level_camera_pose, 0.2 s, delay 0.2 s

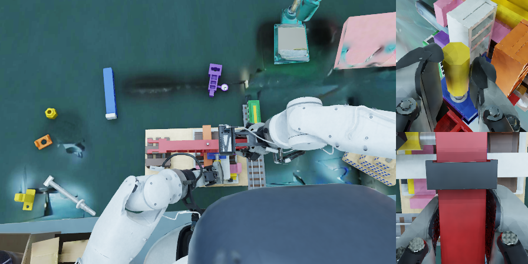R 105 908 205, -51 86 0, -2 -1 100, 28. L 50 934 136, 67 69 28, -72 70 -2, 18. Camera 1050, 0 97 26, 100 0 0
R526727301449586500498499600028 L512734284567569528428570498018

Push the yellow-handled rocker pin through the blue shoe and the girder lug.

R526727301449586500498499600000 L512733286566569528428569498000
